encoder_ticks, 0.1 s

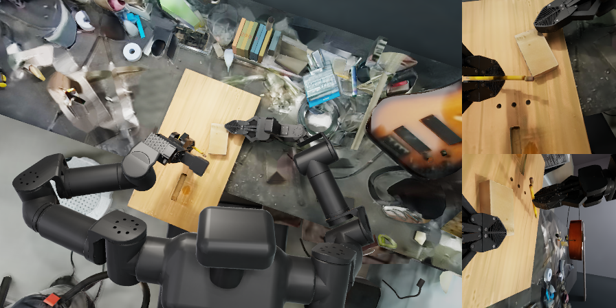R joints -15 -25 34 -87 -9 3 58, 395 54 71, 1 93 -36, 100 -1 1, 0. L joints -38 69 -73 -145 -26 49 -61, 304 174 87, 18 -20 -96, -90 36 -24, 8. Camera 165 16 1408, 10 1 -99, 15 -99 0
1878,1761,2439,1055,1944,2083,2713,0,1615,2838,1220,398,1754,2611,1356,8

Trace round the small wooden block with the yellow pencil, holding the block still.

1880,1761,2441,1054,1946,2090,2711,0,1679,2900,1301,354,1912,2611,1502,0
